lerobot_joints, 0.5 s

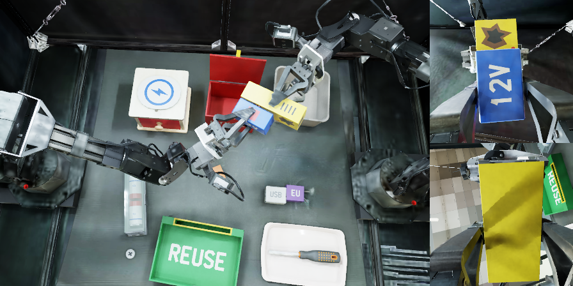R joints -50 -3 21 75 89 -15, 97 -107 313, -69 68 -25, 13 -22 -97, 58. L joints -6 14 28 -38 -67 119, 76 -61 301, 48 -84 25, 12 -22 -97, 48. Camera -182 12 923, 30 0 -95, 4 -100 1
{"right_j1.pos": -49.7, "right_j2.pos": -3.0, "right_j3.pos": 20.9, "right_j4.pos": 74.8, "right_j5.pos": 89.0, "right_j6.pos": -15.2, "right_grip.pos": 80, "left_j1.pos": -5.6, "left_j2.pos": 13.6, "left_j3.pos": 27.9, "left_j4.pos": -38.3, "left_j5.pos": -67.1, "left_j6.pos": 118.9, "left_grip.pos": 66}

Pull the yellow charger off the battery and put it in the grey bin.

{"right_j1.pos": -52.8, "right_j2.pos": -2.6, "right_j3.pos": 19.6, "right_j4.pos": 74.2, "right_j5.pos": 90.2, "right_j6.pos": -15.0, "right_grip.pos": 63, "left_j1.pos": -8.6, "left_j2.pos": 13.8, "left_j3.pos": 28.5, "left_j4.pos": -38.9, "left_j5.pos": -68.0, "left_j6.pos": 119.0, "left_grip.pos": 49}
